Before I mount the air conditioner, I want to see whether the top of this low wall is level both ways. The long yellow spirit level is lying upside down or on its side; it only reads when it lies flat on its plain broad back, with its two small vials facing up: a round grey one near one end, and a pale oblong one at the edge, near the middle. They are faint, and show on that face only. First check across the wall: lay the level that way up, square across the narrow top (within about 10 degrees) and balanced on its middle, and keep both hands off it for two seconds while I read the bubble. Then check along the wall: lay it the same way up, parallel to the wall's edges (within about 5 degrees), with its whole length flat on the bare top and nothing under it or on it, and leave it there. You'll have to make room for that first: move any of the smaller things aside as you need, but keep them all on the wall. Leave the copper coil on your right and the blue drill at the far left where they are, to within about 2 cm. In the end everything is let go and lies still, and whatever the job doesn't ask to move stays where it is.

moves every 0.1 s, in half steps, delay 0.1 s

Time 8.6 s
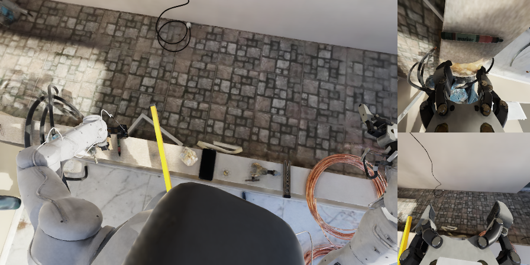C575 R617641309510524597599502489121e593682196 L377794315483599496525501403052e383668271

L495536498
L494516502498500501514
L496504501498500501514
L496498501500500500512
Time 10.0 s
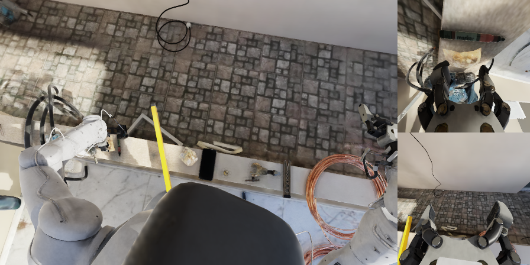C575 R617641309510524597599502489121e593682196 L377793315483598495526500404067e383668271

L554458496503492497518
L571482494504488494505
L581494488503486492500
L551496493502490495500
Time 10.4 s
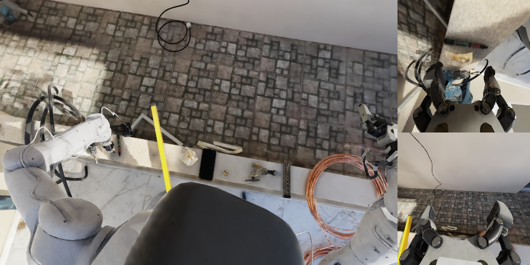C575 R617641309510524597599502489121e593682196 L387786314485599496534502406087e378662270

L553498492502492495500
L564498492505488496500
L580498490503486492500
L557500491502490493500
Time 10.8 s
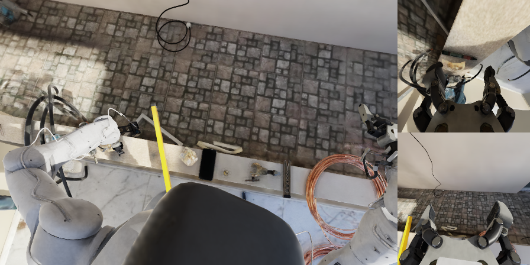C575 R617641309510524597599502489121e593682196 L399786312489599498542503409087e379664269

L554500494502490495500
L563498490505486496500
L582498490504486494500
L555498492502492495500
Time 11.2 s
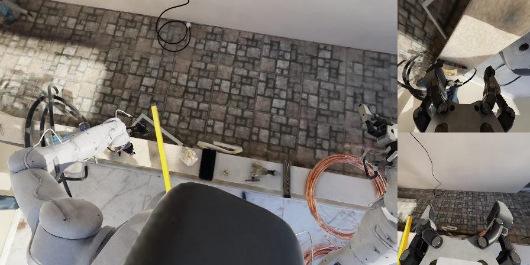C575 R617641309510524597599502489121e593682196 L411786311492600500551504414087e380666269

L555498493502492495500
L564498492504486494500
L582500490503486492500
L553500492502492495500
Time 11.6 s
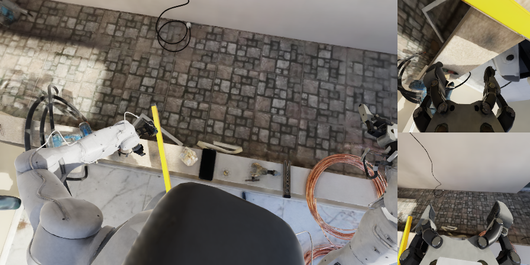C575 R617641309510524597599502489121e593682196 L423786309495600502558504419087e383669269

L553498492502490495500
L564498492504486494500
L582498490503486492500
L555498492502490495500
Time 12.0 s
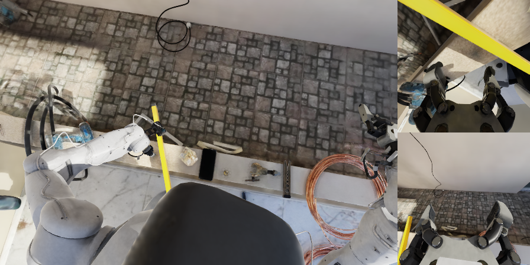C575 R617641309510524597599502489121e593682196 L434786308498600504565504424087e386673269

L554498494502490495500
L564498492504486494500
L581498488503486492500
L555496492502492495500
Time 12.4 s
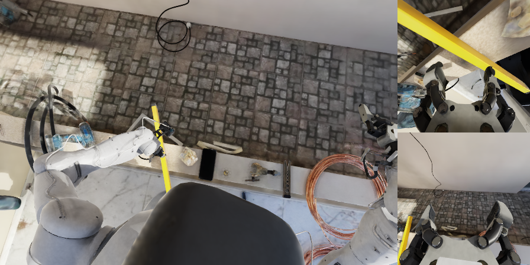C575 R617641309510524597599502489121e593682196 L444786307501600506571504430087e390677268

L554496494503490497500
L563498497505486496500
L581498492503486492500
L550498496502490495500
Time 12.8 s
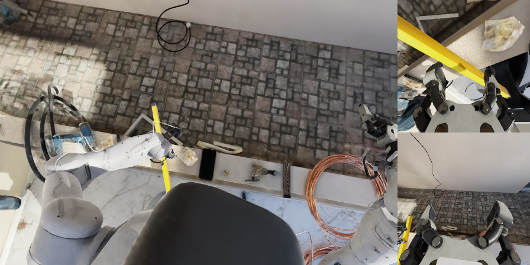C575 R617641309510524597599502489121e593682196 L459786304504600509578503437087e397682268

L551498497503490497500
L557498497505488496500
L566496493504488494500
L551498497503490497500
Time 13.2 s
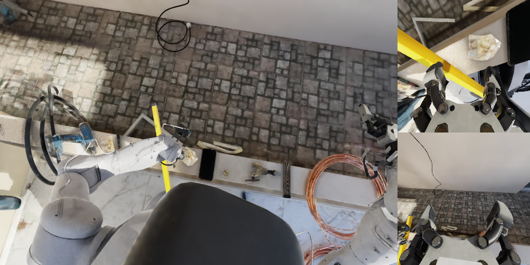C575 R617641309510524597599502489121e593682196 L469785303506599511582502443087e402685267

L530498501501494497500
L524498501501496497500
L522500502504494499500
L526498501503494497500
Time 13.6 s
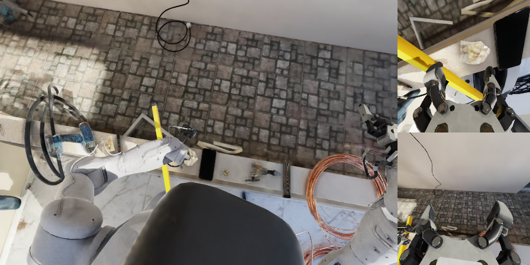C575 R617641309510524597599502489121e593682196 L477785302507599513586501448087e407688266

L521498498
L515500500500496500500
L515500500
L515498500502496499500
